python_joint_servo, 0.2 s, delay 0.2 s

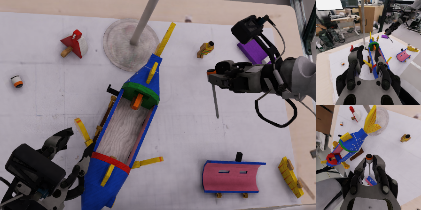R joints -55 -36 35 -100 -14 1 41, 398 -136 174, 29 58 -76, 51 -77 -40, 18. L joints 124 -42 -65 -114 69 3 31, 253 153 251, 80 -59 -11, -59 -81 5, 29. Camera 147 199 852, 26 -28 -92, -8 -96 27
right.servo_j([-0.960, -0.630, 0.614, -1.743, -0.237, 0.015, 0.719])
right.gripper.move(0.018)
left.servo_j([2.164, -0.735, -1.140, -1.987, 1.199, 0.058, 0.532])
left.gripper.move(0.029)

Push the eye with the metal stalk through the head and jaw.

right.servo_j([-1.069, -0.649, 0.646, -1.894, -0.190, 0.098, 0.541])
right.gripper.move(0.000)
left.gripper.move(0.028)
